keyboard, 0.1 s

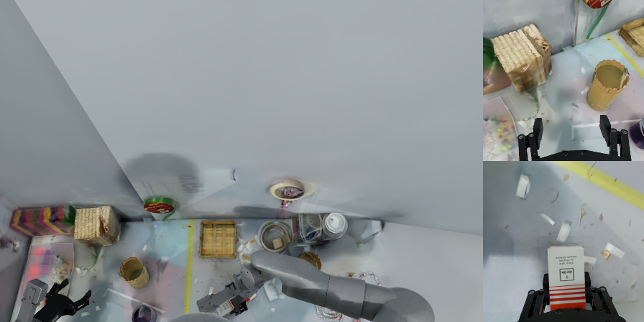R -53 1248 168, -33 93 -18, -50 -1 87, 38. L -471 1102 185, 33 59 74, 92 -3 -39, 71. Camera 1278, -1 89 46, 100 2 0

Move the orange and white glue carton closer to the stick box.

R> f1 x38
